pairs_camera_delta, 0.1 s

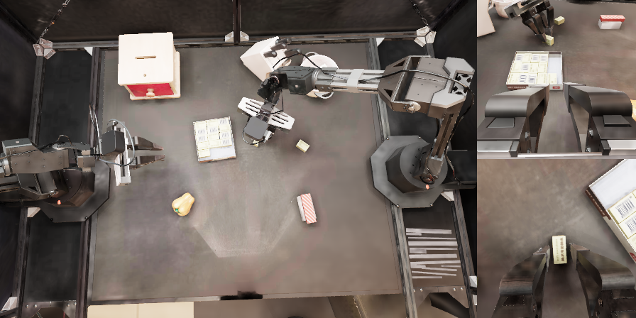R 55 -60 927, -19 61 77, -91 -41 10, 23. L -200 -16 817, 89 -4 45, 15 96 -22, 13. Camera 917, 0 -22 -98

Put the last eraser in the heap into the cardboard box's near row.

R: position x=-1 y=+0 z=-3 rotation rx=-0.3 ry=-0.1 rz=-0.1 grip=+6 | L: position x=+0 y=+0 z=+0 rotation rx=+0.0 ry=+0.1 rz=+0.1 grip=+1
